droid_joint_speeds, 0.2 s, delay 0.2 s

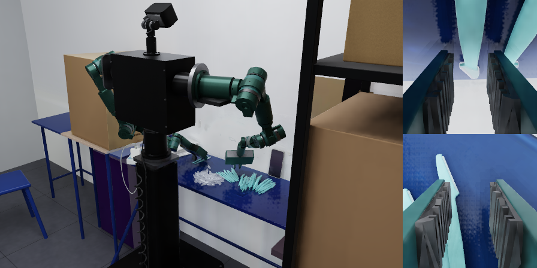R joints -57 88 50 -42 25 29 -1, 534 -34 35, 48 42 -77, 66 -75 0, 23. L joints 65 95 -54 -43 39 38 106, 541 216 20, 74 -6 -67, 9 100 1, 20. Camera -1037 -1085 920, 72 60 -34, 64 -77 0

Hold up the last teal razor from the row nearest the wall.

[0.03, 0.04, 0.02, 0.17, 0.09, -0.11, -0.12, 0.77, 0.10, -0.03, -0.03, -0.45, -0.21, 0.27, 0.34, 0.77]
